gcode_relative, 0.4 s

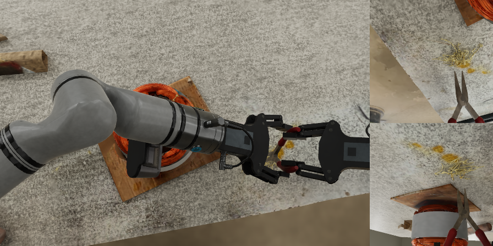R 309 -156 143, 19 92 -34, -98 19 -3, 34. L 312 -143 128, -14 -80 -59, 98 -20 4, 65. Camera 215 13 777, 23 -2 -97, -8 -100 0

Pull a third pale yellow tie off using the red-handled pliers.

T1 G91 G1 X5.3 Y32.7 Z74.0 A-2.3 B0.0 C1.0 S41.0
T2 G91 G1 X5.3 Y32.1 Z73.1 A-2.3 B0.3 C1.1 S54.2
